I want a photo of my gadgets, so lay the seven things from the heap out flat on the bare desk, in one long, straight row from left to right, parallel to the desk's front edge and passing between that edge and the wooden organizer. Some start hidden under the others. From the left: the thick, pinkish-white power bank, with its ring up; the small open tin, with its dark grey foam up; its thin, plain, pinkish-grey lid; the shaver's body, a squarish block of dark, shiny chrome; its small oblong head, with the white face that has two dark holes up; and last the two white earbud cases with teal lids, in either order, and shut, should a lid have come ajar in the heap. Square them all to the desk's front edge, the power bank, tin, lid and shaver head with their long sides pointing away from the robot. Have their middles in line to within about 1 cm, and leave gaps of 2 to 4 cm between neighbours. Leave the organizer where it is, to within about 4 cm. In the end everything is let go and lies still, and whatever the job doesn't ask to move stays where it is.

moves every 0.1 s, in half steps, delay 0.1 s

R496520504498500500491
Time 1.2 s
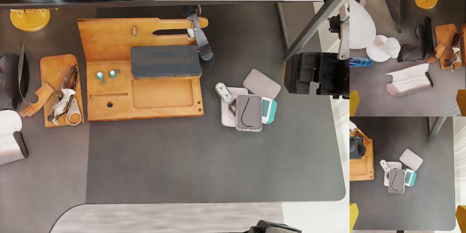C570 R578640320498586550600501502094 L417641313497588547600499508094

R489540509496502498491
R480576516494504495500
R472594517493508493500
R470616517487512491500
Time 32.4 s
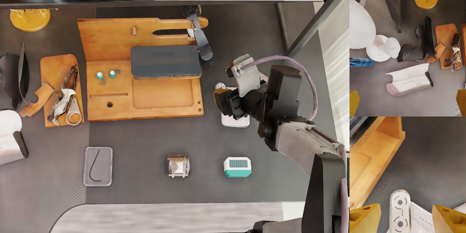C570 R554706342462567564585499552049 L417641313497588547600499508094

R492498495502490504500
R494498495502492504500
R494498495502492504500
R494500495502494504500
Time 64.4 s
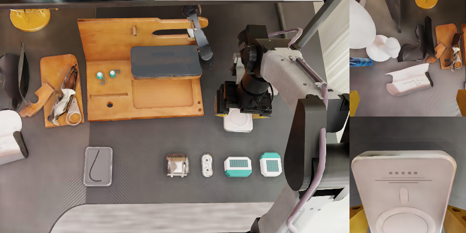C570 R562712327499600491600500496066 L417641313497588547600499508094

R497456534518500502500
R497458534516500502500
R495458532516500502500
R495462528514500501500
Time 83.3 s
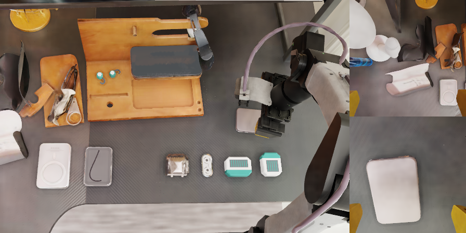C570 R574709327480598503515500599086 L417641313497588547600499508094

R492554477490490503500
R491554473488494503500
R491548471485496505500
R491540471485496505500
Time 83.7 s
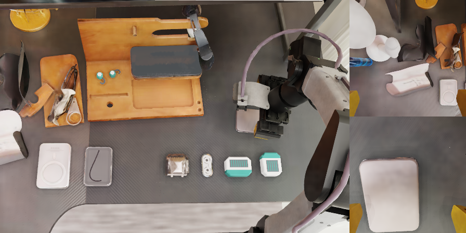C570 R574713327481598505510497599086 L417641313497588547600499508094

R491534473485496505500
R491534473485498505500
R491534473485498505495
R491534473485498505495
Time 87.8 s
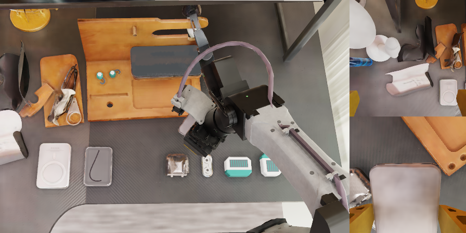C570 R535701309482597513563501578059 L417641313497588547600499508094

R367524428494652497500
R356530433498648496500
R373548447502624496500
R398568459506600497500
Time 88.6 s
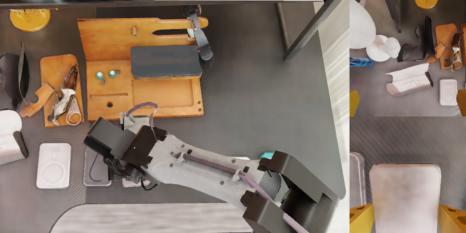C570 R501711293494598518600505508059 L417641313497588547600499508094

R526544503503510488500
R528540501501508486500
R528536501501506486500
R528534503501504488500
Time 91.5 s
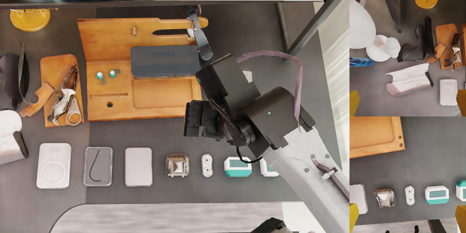C570 R545671308503594535600500493093 L417641313497588547600499508094

R605378537522476500500
R603376535522474502500
R589384533520472502500
R577396532518472502500
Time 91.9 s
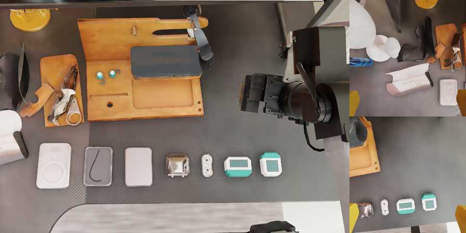C570 R565656315504590543600500490093 L417641313497588547600499508094

R548422525512472503500
R528436519510474503500
R503454510510476503500
R491464505510480503500
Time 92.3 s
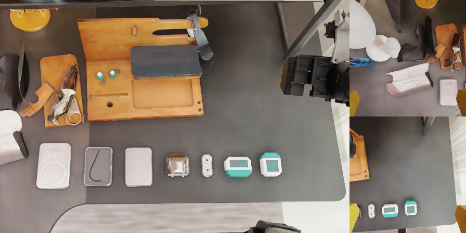C570 R580644320503588547600500495093 L417641313497588547600499508094

R484472498508484503500
R484474498508488503500
R486474499508492503500
R486476499508492505500
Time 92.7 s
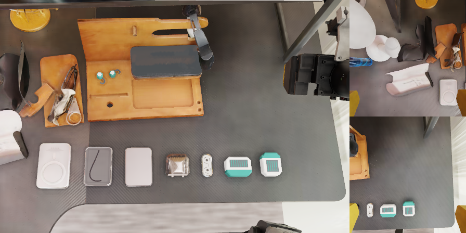C570 R580643320501588547600499499093 L417641313497588547600499508094

R488480499506494503500
R492488499504496502500
R496492498
R498496498
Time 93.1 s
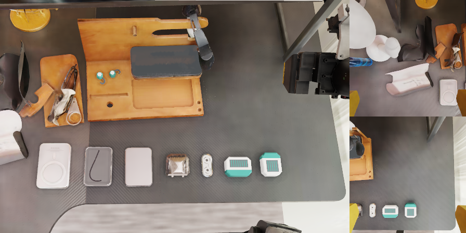C570 R578641320498587549600501502093 L417641313497588547600499508094

R498496498
hold
hold
hold
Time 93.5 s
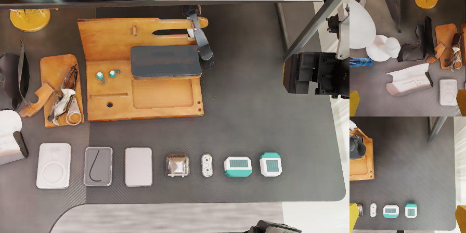C570 R578640320498587550600501502093 L417641313497588547600499508094

hold
hold
hold
hold
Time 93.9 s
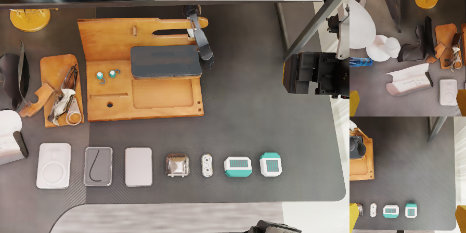C570 R578640320498587550600501502093 L417641313497588547600499508094

hold
hold
hold
hold
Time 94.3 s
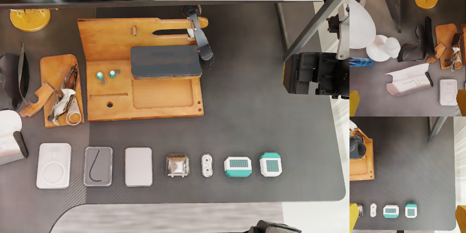C570 R578640320498587550600501502093 L417641313497588547600499508094

hold
hold
hold
hold
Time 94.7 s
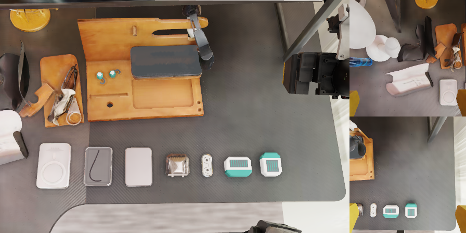C570 R578640320498587550600501502093 L417641313497588547600499508094

done
